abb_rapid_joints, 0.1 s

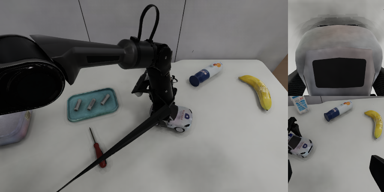R joints 5 2 -28 0 61 6, 117 -297 264, 83 11 -55, 6 -99 -11, 100. L joints -47 138 -110 -12 59 -112, 302 -98 38, -7 -23 -97, 94 -35 1, 79. Camera 3 -15 465, 66 -2 -75, -2 -100 1
T_ROB_R: MoveAbsJ [5.0,1.7,-27.9,0.0,61.4,5.6], vmax, fine, tool0;
T_ROB_R: g_MoveTo 99.8;
T_ROB_L: MoveAbsJ [-47.5,138.0,-110.2,-11.7,58.9,-111.8], vmax, fine, tool0;
T_ROB_L: g_MoveTo 79.3;

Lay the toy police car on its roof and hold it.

T_ROB_R: MoveAbsJ [14.4,8.4,-25.4,3.2,51.5,21.1], vmax, fine, tool0;
T_ROB_L: MoveAbsJ [-43.8,124.7,-96.1,-18.8,52.2,-94.9], vmax, fine, tool0;
T_ROB_L: g_MoveTo 38.0;
